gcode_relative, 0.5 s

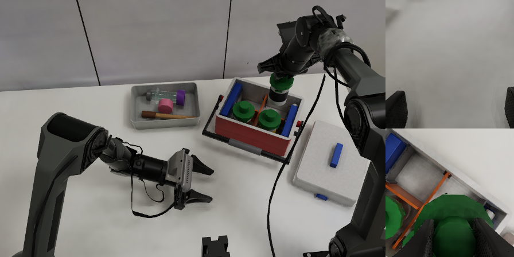R 459 -270 196, 35 3 -94, 12 -99 1, 28. L 246 -53 36, -16 -89 -42, -98 18 1, 71. Camera -211 34 919, 58 -6 -81, -10 -99 0

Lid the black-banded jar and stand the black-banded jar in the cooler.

T1 G91 G1 X0.4 Y-0.9 Z-12.7 A-0.4 B0.0 C-0.2 S0.0
T2 G91 G1 X0.0 Y0.0 Z0.0 A0.0 B0.0 C0.0 S72.4
